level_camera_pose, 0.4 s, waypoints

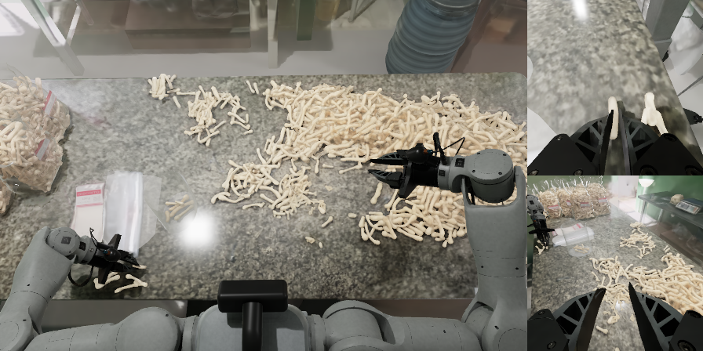R 255 824 422, -75 54 38, 45 0 89, 33. L -424 1163 248, 60 79 -9, -15 0 -99, 10. Camera 1195, -2 90 44, 100 2 0
R564706355425554538545500589033 L394791312560579491485500401010

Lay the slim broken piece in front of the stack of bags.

R564706355425554538544500590033 L394792312561579492486500401007
